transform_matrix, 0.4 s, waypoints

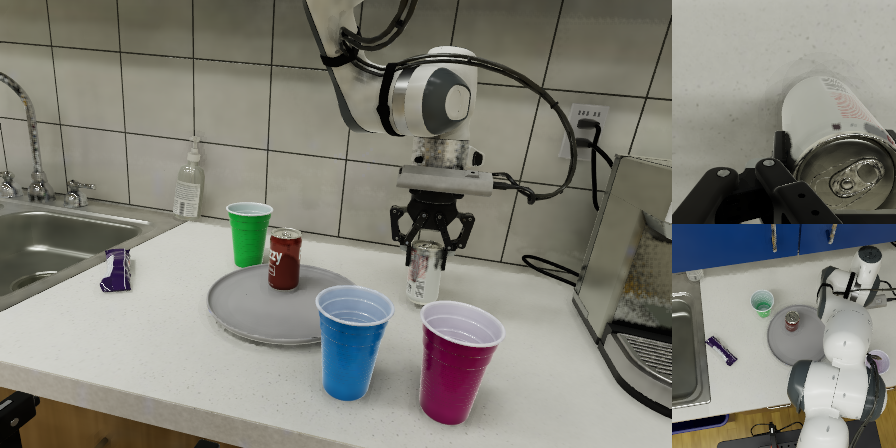R 636 -307 79, -2 -4 -100, 1 100 -4, 58. Camera -28 -254 333, 94 16 -30, 19 -98 9
matrix: -1.000 0.007 -0.025 0.636 0.008 0.999 -0.040 -0.307 0.024 -0.040 -0.999 0.079; gripper: 0.058

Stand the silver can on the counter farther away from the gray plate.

matrix: -1.000 -0.002 -0.006 0.646 -0.002 1.000 0.000 -0.306 0.006 0.000 -1.000 0.069; gripper: 0.019
